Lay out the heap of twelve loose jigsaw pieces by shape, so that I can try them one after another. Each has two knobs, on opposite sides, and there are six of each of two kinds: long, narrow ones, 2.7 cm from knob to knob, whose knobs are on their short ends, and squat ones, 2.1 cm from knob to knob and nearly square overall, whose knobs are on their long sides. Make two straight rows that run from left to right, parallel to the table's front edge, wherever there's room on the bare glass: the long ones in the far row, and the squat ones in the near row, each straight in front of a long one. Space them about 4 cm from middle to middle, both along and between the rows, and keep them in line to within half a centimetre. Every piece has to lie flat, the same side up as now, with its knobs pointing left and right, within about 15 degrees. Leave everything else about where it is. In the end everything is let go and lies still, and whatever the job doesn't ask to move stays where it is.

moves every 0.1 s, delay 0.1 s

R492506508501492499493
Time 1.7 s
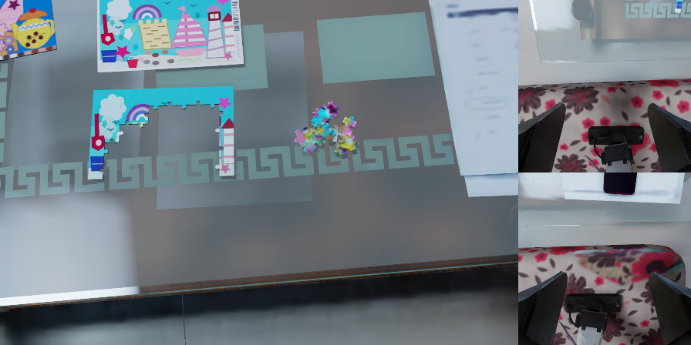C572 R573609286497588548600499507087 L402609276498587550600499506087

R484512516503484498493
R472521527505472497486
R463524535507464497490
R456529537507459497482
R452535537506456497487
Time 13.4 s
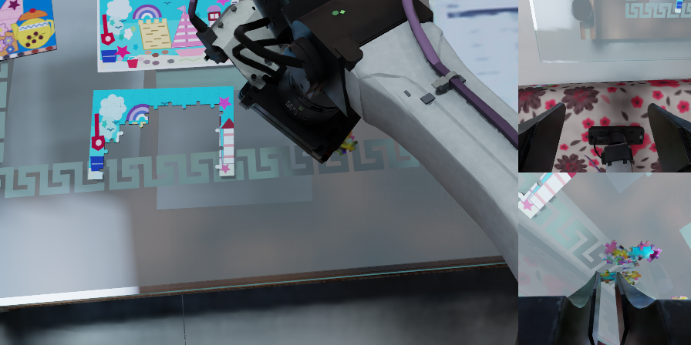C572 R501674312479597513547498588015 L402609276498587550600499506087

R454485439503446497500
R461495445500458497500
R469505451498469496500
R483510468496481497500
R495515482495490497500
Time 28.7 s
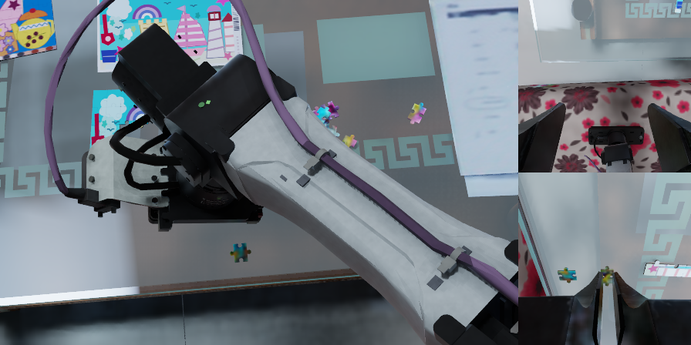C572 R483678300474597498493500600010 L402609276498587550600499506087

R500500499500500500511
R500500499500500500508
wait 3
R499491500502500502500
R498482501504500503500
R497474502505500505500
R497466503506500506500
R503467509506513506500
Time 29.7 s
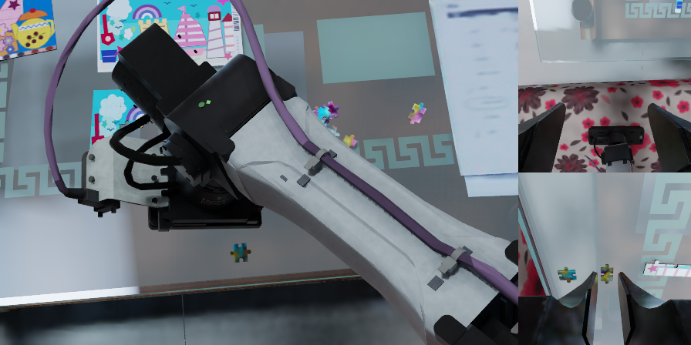C572 R483677300474596499493499600022 L402609276498587550600499506087

R511472514506525506500
R523480522504544506500
R534488528503559506500
R541489533503567505500
R545487534504569505500
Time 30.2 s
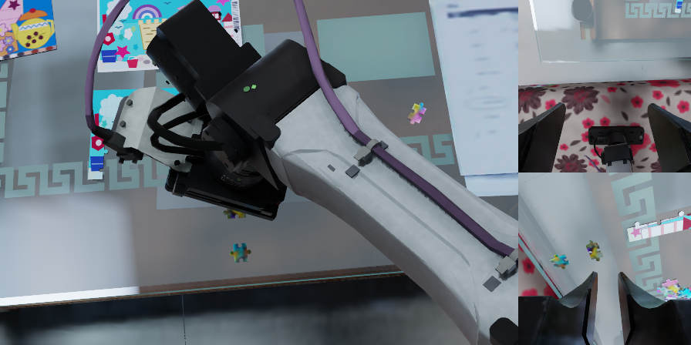C572 R491674303473596508531500595022 L402609276498587550600499506087

R547484534505570505500
R550484532505571505500
R551484532505570504500
R552485530504570503500
R551486529504566503500
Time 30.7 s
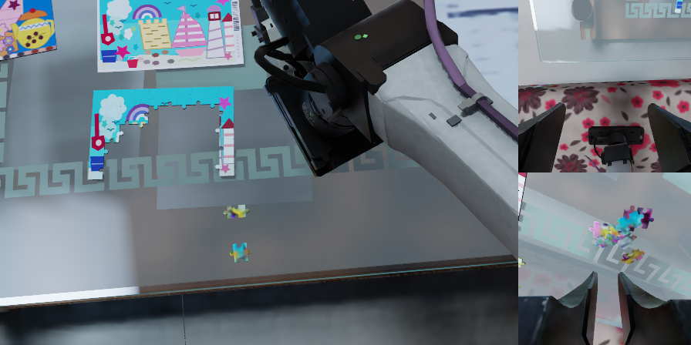C572 R511674314488596524591501541022 L402609276498587550600499506087

R551486527504563502500
R546487526504557502500
R542488525503551501500
R535495523502539500500
R530503521500529499500
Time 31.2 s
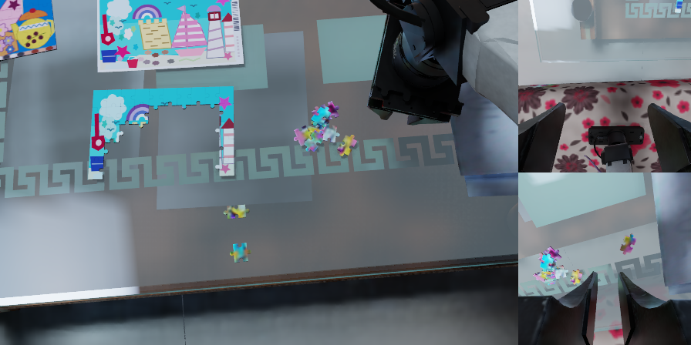C572 R529670327503595530595507469022 L402609276498587550600499506087

R521512511498519497500
R513514503497512496500
R508509499498507496500
R506503500499505497500
R505500501500504497500
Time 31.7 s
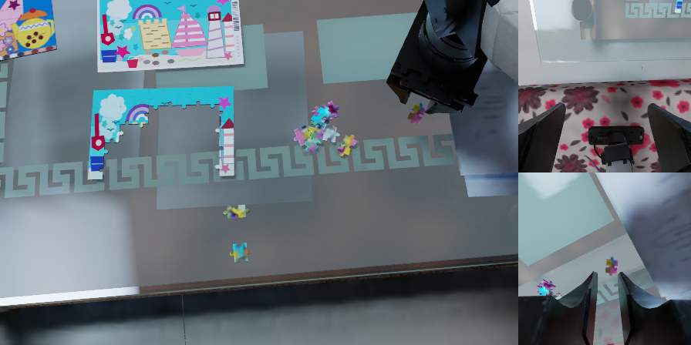C572 R533674329507596526590505456022 L402609276498587550600499506087

R505500501500504497500
R506500501500504497500
R506501501500504497500
R505501501500503497500
R504500501
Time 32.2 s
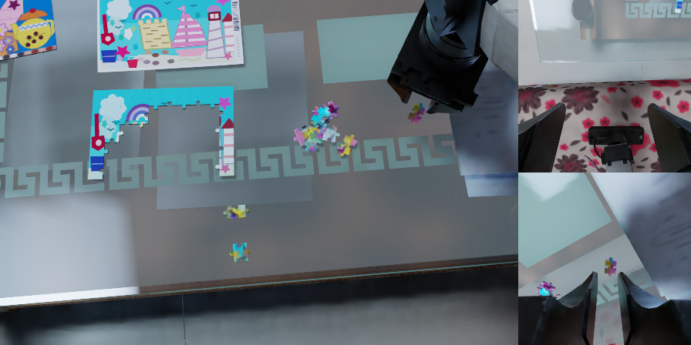C572 R534674329509596525589504455022 L402609276498587550600499506087

R503500500
hold
hold
hold
hold
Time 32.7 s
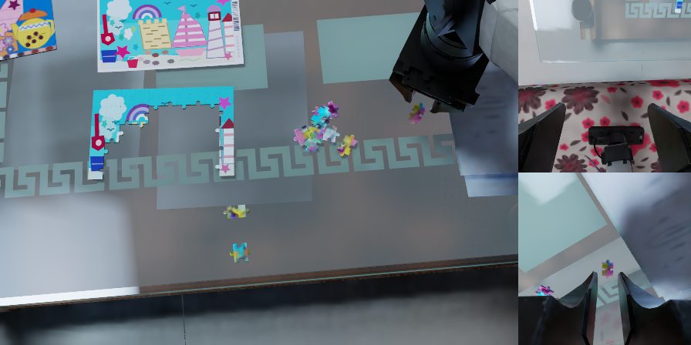C572 R535674329511596525588502453022 L402609276498587550600499506087

R498504498
R496509496498500500500
R497513495497500499500
R497516495496500499500
R498515495496500499500
R498512496497500499500
R498506496
R498504497
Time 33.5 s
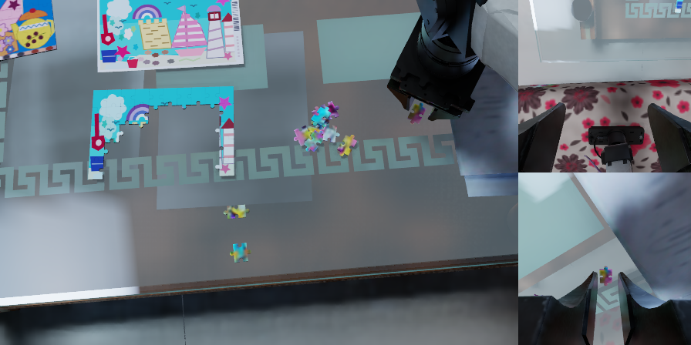C572 R535678329512597522588500452022 L402609276498587550600499506087

R498503497
R498503497
R498503497
R498503497
R498503497
R498503497
R498503497
R498503497
R499503497
R499503497
R500503498
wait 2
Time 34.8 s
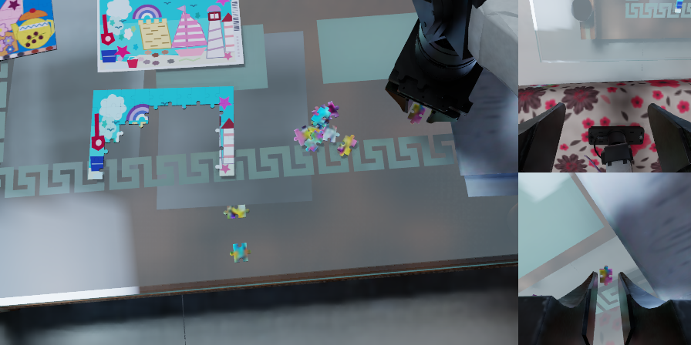C572 R534679328512597522588500452022 L402609276498587550600499506087

hold
R500501499499500500485
R500501499499500500485
R499500500500500501492
hold
hold
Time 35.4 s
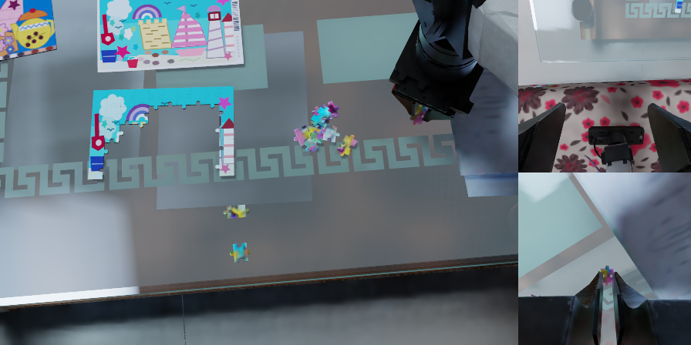C572 R535679328513597522588499452010 L402609276498587550600499506087

hold
R499495501501500502500
R498489502503500502500
R498481504505500503500
R497474505506500503500
R497474505506500503500
R498474505506500503500
R497474505506500503500
R497474505506500503500
R498474505506500503500
R498474505506500503500
R497476504506500503500
R498482503504500502500
R499492501
hold
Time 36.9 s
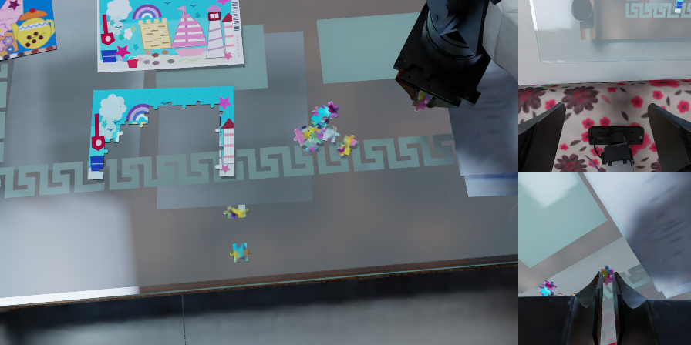C572 R534671329511595528588504452010 L402609276498587550600499506087

R499503500
R499503500
R499503501
R499503501
R500503501
R500503501
R500503502
R500502502
R500502501
R500503501
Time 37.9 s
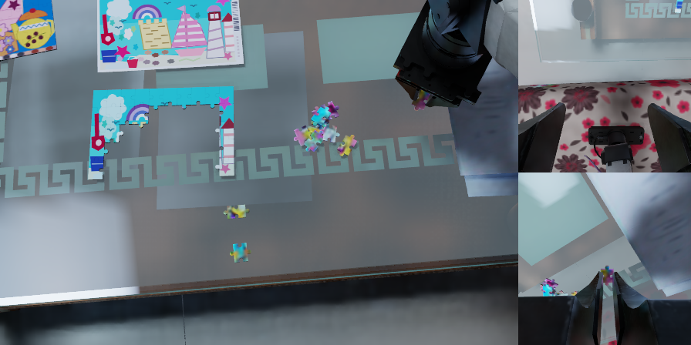C572 R534671329511596527588504452010 L402609276498587550600499506087

R500505500
R500504500
R500504500
hold
hold
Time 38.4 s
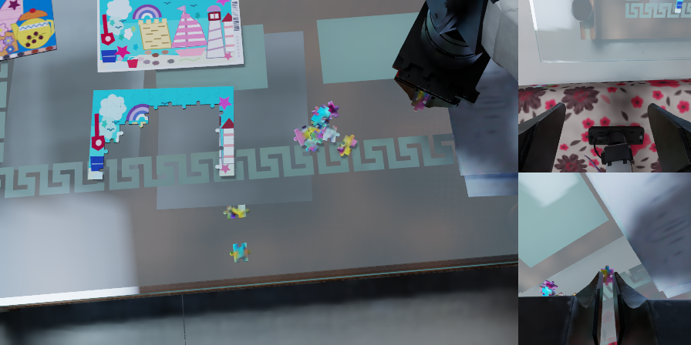C572 R534672329511596527588503452010 L402609276498587550600499506087

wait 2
R493496498502486500500
R485493496503473500500
R475492490504454500500
R467490485506440500500
R461485481507432500500
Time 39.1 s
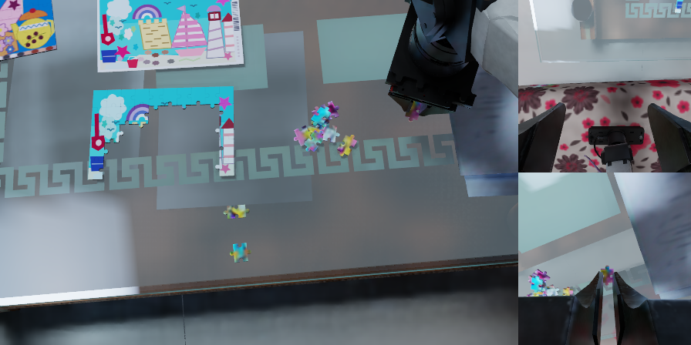C572 R531674326506597525597501474010 L402609276498587550600499506087

R459480481509429501500
R458480479510428502500
R458484475508428501500
R459487473508429501500
R459488473507429501500
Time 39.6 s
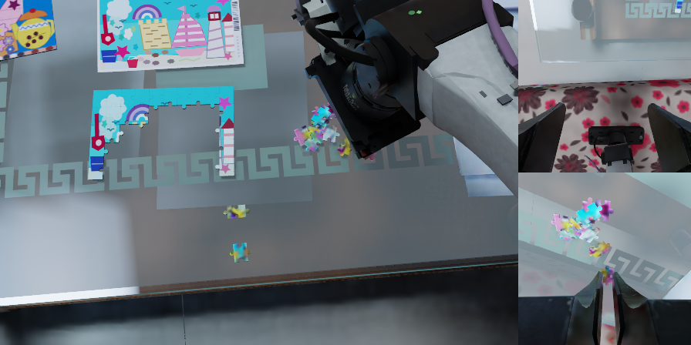C572 R516673315485597521584502554010 L402609276498587550600499506087

R461488472506432501500
R463487472506435501500
R466488474505443501500
R468489477504448501500
R471495483503460501500
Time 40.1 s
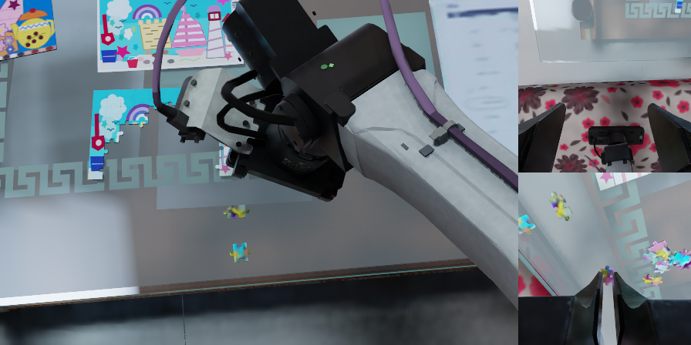C572 R501673305474596508522498597010 L402609276498587550600499506087

R475505486501471500500
R486518488497482498500
R495525490494489496500
R499517493495493498500
R499506496498495500500
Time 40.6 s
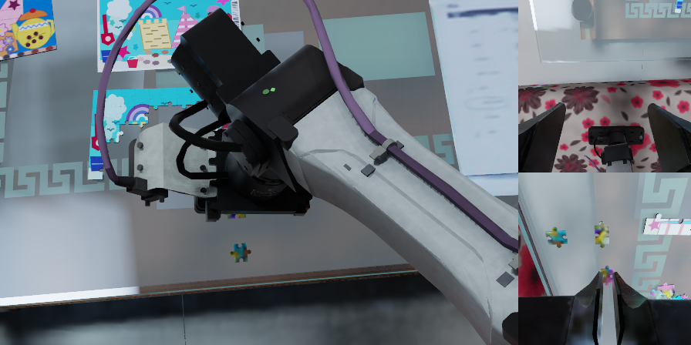C572 R494677301475597500495499600010 L402609276498587550600499506087

R498498497499496501500
R498497497500496502500
R498497497500496502500
R498498496499497502500
R498498497499497501500
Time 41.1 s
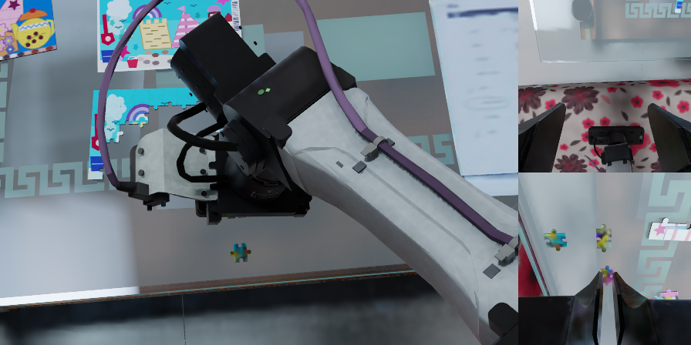C572 R494678301475597498492500600010 L402609276498587550600499506087

R499498497
R500498497
R500498498
R500498498
R500498499
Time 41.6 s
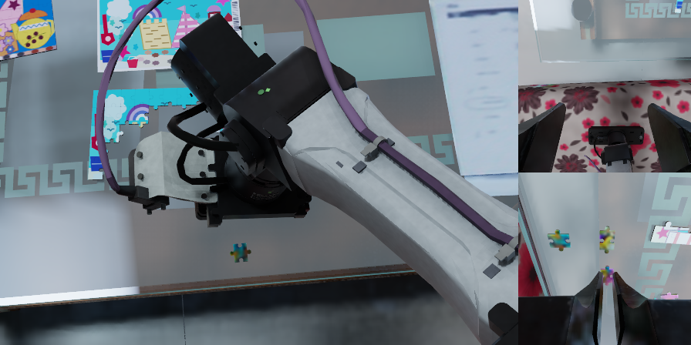C572 R494678300475597497491501600010 L402609276498587550600499506087

R500498499
R500498500
R500498500
R500498500
R499498501
R499498500
R500498501
R500498501501501501512
R500498501501501501511
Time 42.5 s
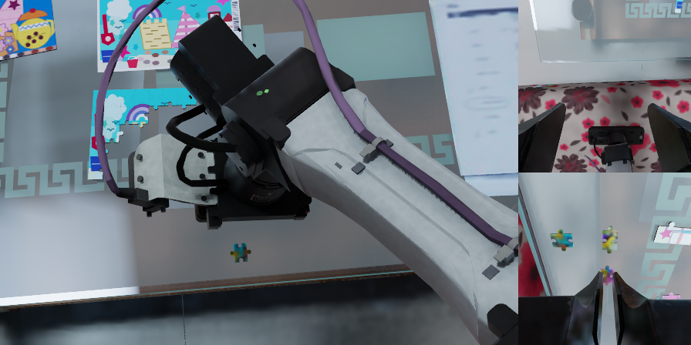C572 R494678300475597496490501600012 L402609276498587550600499506087

R500498501501501501508
R500498501
R500498501
hold
R499492502502500502500
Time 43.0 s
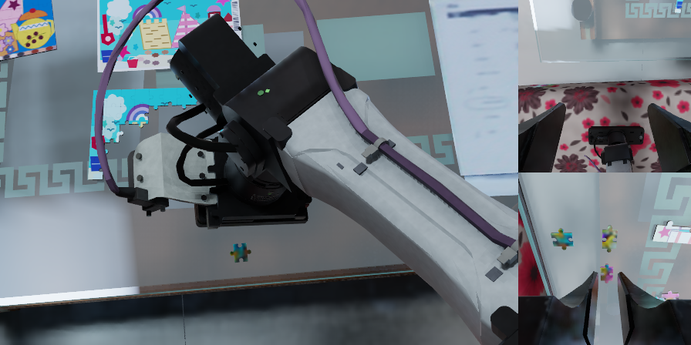C572 R494677300475597497490501600021 L402609276498587550600499506087

R498484503504500503500
R497477505505500504500
R497474505506500505500
R502483517505504510500
R507493530503507515500
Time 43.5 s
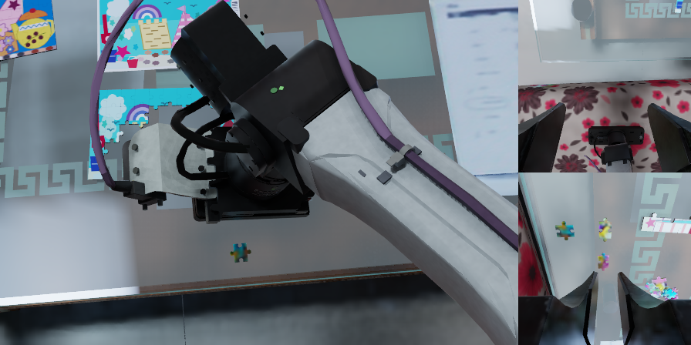C572 R493670301470595502490495599021 L402609276498587550600499506087

R518500545501511520500
R527501559501515523500
R534505556501515518500
R534510548500513513500
R519516528499507507500
